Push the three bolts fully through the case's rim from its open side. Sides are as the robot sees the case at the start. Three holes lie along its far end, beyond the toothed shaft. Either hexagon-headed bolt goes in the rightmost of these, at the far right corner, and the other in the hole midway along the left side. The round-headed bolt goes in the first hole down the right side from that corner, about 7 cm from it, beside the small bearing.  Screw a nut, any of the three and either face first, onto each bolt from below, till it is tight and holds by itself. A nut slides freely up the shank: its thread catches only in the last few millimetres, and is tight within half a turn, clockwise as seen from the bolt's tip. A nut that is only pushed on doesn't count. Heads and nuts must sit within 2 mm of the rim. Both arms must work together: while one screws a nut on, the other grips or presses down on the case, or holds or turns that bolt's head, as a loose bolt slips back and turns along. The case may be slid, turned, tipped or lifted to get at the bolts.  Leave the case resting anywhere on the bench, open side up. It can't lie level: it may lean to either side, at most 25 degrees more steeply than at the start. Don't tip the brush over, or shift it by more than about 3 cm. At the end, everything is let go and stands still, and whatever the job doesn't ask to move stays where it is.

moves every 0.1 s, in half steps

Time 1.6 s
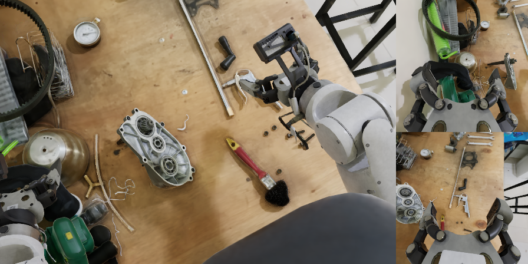C575 R530709339456558568584499555121e595704233 L421703286477558578596501527121e466700171

Re528494512
Re552488525
Re564482534
Re564478536
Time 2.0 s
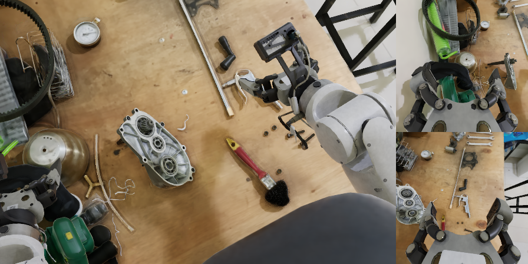C575 R530709339456558568584500554121e603702237 L421703286477558578596501527121e466700171

Re561474537
Re558470538
Re565464545
Re567456550
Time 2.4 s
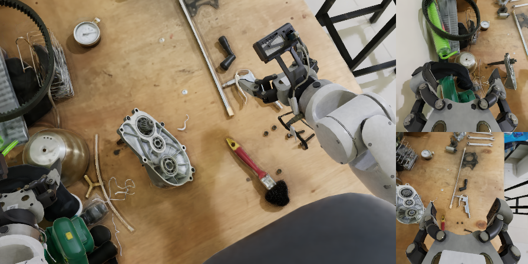C575 R530709339455558568583500555121e612697243 L421703286477558578596501527121e466700171

R504504499e566452552
R504504499e566446554
R506504500e562440557
R506504500e560436558
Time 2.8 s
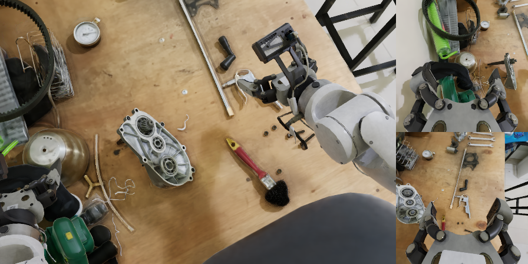C575 R529708339455558568583500556121e622689251 L421703286477558578596501527121e466700171

R508506501e553432558
R510506502e550430556
R512506502e545426557
R512506502e541422557
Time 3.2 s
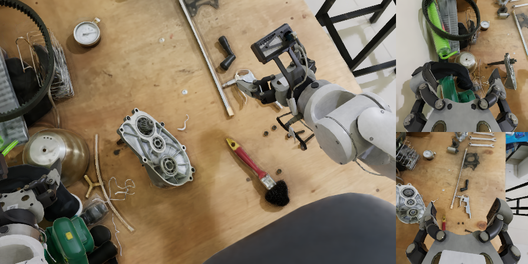C575 R528708338454558567583500556121e628680260 L421703286477558578596501527121e466700171

R514506503e535420557
R516504504e531418556
R517504506e525416554
R517504506e518420549
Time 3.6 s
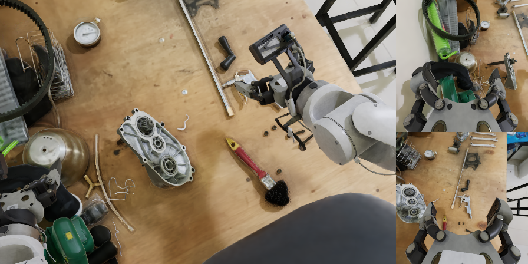C575 R528708338453558567582500557121e632669268 L421703286477558578596501527121e466700171

R521506508499506497500
R521506508499506497500
R516508504
R510506502
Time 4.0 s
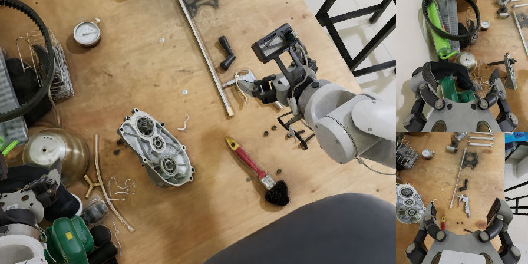C575 R529709339455558568583499556121e633664271 L421703286477558578596501527121e466700171

R508504501
R504502499
hold
hold
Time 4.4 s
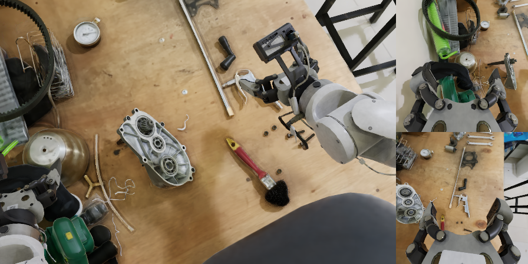C575 R530709339456559568584499555121e634663272 L421703286477558578596501527121e466700171

hold
hold
R510514491497488490460
R519526483492476480460
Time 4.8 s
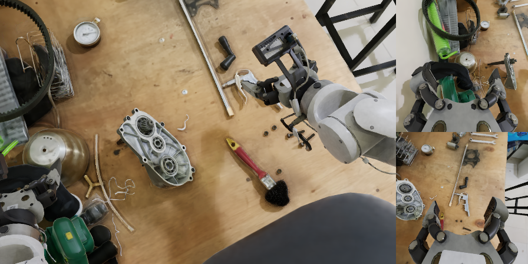C575 R531711337454562564580497560100e635661272 L421703286477558578596501527121e466700171

R527532484492472476460
R528530487494472476460
R529532485492472476460
R528532487492474476460
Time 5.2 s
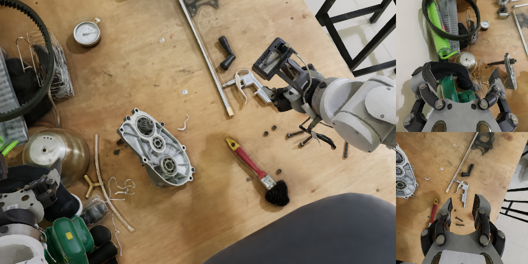C575 R535718332453574549564489577042e637655272 L421703286477558578596501527121e466700171

R528532489494474476468
R526532486494472476481
R527532484492472476493
R526530486492474476500
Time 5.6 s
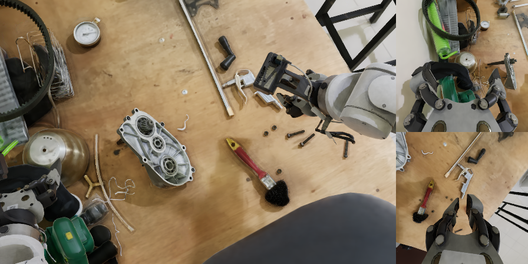C575 R541725328458584535544485589017e637654273 L421703286477558578596501527121e466700171

R524530485494474476500
R521530484493472478500
R521532482491472478500
R523532485491472478500
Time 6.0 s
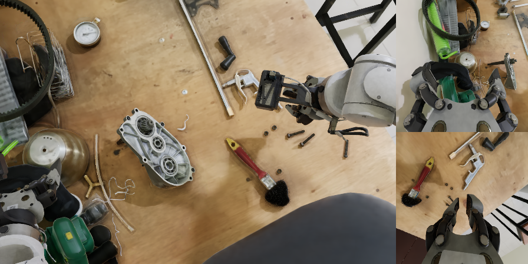C575 R546732324468592522521485596017e635655275 L421703286477558578596501527121e466700171

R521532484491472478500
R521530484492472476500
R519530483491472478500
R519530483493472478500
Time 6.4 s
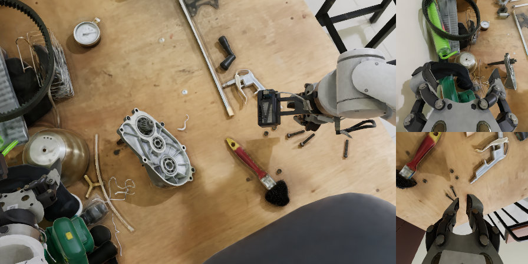C575 R551738320481598510498489599017e631659277 L421703286477558578596501527121e466700171

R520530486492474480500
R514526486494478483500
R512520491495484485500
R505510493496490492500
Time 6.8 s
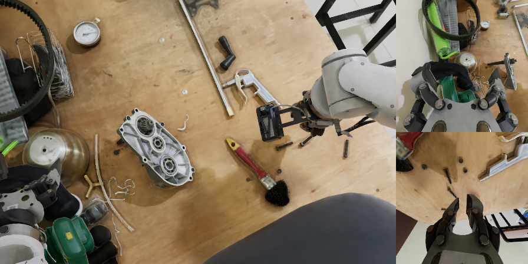C575 R554743317491600504483495598017e628662279 L421703286477558578596501527121e466700171

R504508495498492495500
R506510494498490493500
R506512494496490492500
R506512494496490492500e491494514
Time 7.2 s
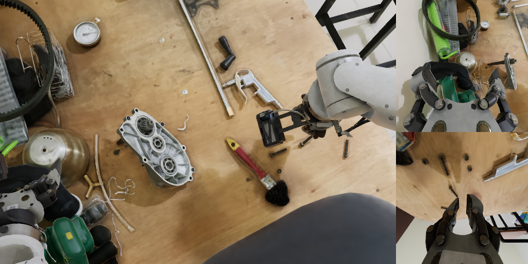C575 R556745316496600501477498597017e627663280 L421703286477558578596501527121e466700171

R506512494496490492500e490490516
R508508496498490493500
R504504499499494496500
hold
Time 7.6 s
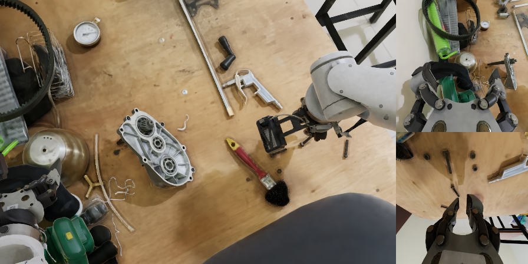C575 R557746315499600500472500596017e626662282 L421703286477558578596501527121e466700171

hold
hold
R486508486500496500500
R472514473500494500500
R466518464498492499500
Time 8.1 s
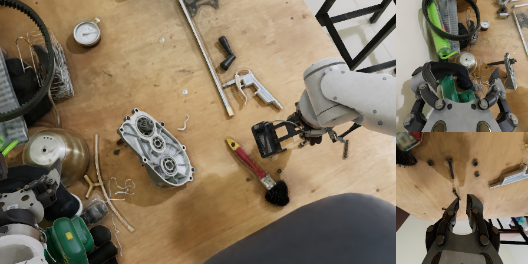C575 R554748312500600500469500595017e624663282 L421703286477558578596501527121e466700171

R471516468498494499500
R475512474500496500500e488500510
R485508484e492492510
R488502491500496500500
